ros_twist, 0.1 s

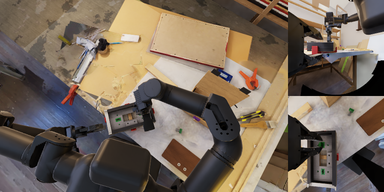R 312 28 83, 0 0 -100, -59 81 0, 27. L 162 206 39, 57 -82 0, 0 0 -100, 65. Camera 158 -38 957, 27 9 -96, 36 -93 1

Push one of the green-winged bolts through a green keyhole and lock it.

right_twist: {linear: {x: -0.002, y: 0.002, z: -0.008}, angular: {x: 0.00, y: 0.00, z: 0.00}}
right_gripper: {position: 0.000}
left_twist: {linear: {x: 0.000, y: 0.000, z: 0.000}, angular: {x: 0.00, y: 0.00, z: 0.00}}
left_gripper: {position: 0.066}
